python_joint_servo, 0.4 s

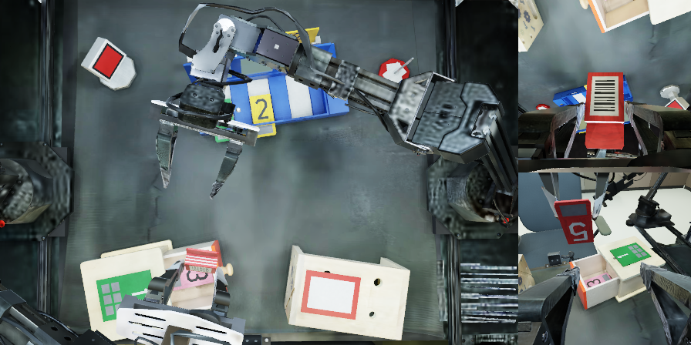R joints -24 41 -39 79 97 -98, 7 88 277, -95 26 -19, 25 97 6, 61. L joints -31 16 -28 28 109 78, -112 73 287, 47 -8 -88, 21 98 2, 44. Camera -1 1 853, 5 -2 -100, 0 -100 2
right.servo_j([-0.418, 0.715, -0.673, 1.376, 1.692, -1.709])
right.gripper.move(0.061)
left.servo_j([-0.539, 0.288, -0.487, 0.489, 1.900, 1.362])
left.gripper.move(0.044)

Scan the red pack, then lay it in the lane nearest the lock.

right.servo_j([-0.370, 0.728, -0.705, 1.453, 1.643, -1.683])
right.gripper.move(0.062)
left.servo_j([-0.617, 0.214, -0.371, 0.657, 1.957, 1.378])
left.gripper.move(0.032)
